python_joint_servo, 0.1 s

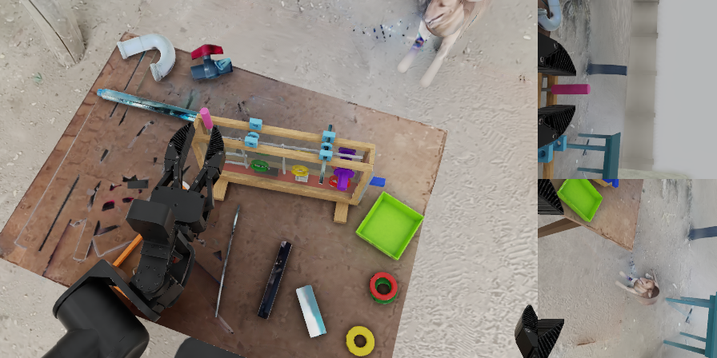R joints 23 -12 -30 -154 1 71 45, 371 -337 219, 78 20 -59, 26 -97 1, 105. L joints 27 19 -15 -121 9 -6 32, 435 235 211, 98 18 1, 18 -98 4, 33. Camera 151 5 845, 37 15 -92, 37 -93 0
right.servo_j([0.403, -0.207, -0.531, -2.685, 0.025, 1.237, 0.787])
right.gripper.move(0.105)
left.servo_j([0.470, 0.336, -0.259, -2.119, 0.160, -0.102, 0.566])
left.gripper.move(0.033)

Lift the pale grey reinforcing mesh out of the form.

left.servo_j([0.434, 0.348, -0.266, -2.099, 0.193, -0.100, 0.577])
left.gripper.move(0.032)
